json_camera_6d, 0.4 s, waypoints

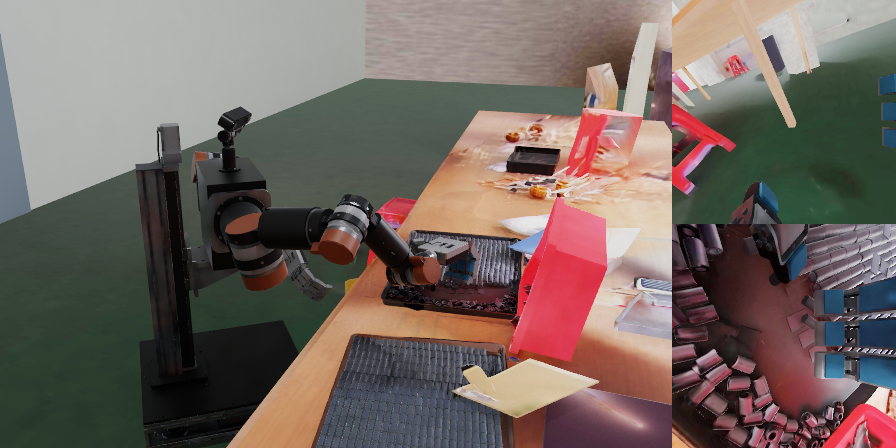R 321 167 1917, 9 92 39, -97 17 -17, 21, tips -99 -68 134, -92 -100 129, -67 -117 125, -41 -133 122. L -101 223 2760, 76 18 63, 55 35 -76, 144, tips -104 36 147, -157 204 127, -126 221 126, -95 234 127. Base. Head -33 30. Camera 854, 0 -94 -34
{"right": {"position": [0.321, 0.167, 1.917], "rotation": [0.221, 0.363, -0.905, -0.971, 0.168, -0.170], "gripper": 0.021, "thumb": [-0.099, -0.068, 0.134], "index": [-0.092, -0.100, 0.129], "middle": [-0.067, -0.117, 0.125], "ring": [-0.041, -0.133, 0.122]}, "left": {"position": [-0.101, 0.223, 2.760], "rotation": [0.354, -0.920, -0.168, 0.547, 0.349, -0.761], "gripper": 0.144, "thumb": [-0.104, 0.036, 0.147], "index": [-0.157, 0.204, 0.127], "middle": [-0.126, 0.221, 0.126], "ring": [-0.095, 0.234, 0.127]}, "base": [0.000, 0.000, 0.000], "head": [-0.575, 0.522]}

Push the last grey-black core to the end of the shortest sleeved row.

{"right": {"position": [0.321, 0.175, 1.920], "rotation": [0.222, 0.361, -0.906, -0.971, 0.168, -0.171], "gripper": 0.023, "thumb": [-0.098, -0.068, 0.134], "index": [-0.091, -0.099, 0.128], "middle": [-0.066, -0.116, 0.125], "ring": [-0.041, -0.132, 0.121]}, "left": {"position": [-0.101, 0.223, 2.760], "rotation": [0.354, -0.920, -0.168, 0.547, 0.349, -0.761], "gripper": 0.144, "thumb": [-0.104, 0.036, 0.147], "index": [-0.157, 0.205, 0.127], "middle": [-0.127, 0.221, 0.126], "ring": [-0.095, 0.234, 0.127]}, "base": [0.000, 0.000, 0.000], "head": [-0.574, 0.521]}
